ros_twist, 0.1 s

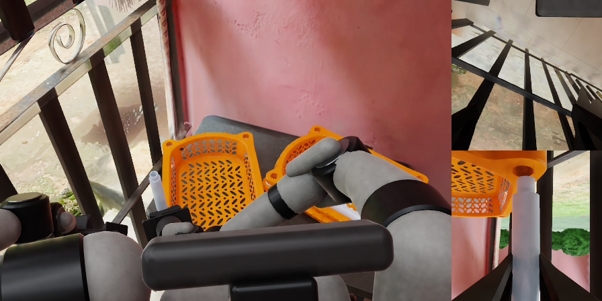R 425 150 156, 83 22 -52, -27 96 -2, 22. L 267 302 224, -1 0 -100, -100 -1 1, 88. Camera -153 41 948, 70 -5 -72, -8 -100 -1

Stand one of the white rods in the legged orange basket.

right_twist: {linear: {x: -0.002, y: 0.010, z: -0.011}, angular: {x: 0.00, y: 0.00, z: 0.00}}
right_gripper: {position: 0.000}
left_twist: {linear: {x: 0.000, y: 0.000, z: 0.000}, angular: {x: 0.00, y: 0.00, z: 0.00}}
left_gripper: {position: 0.088}
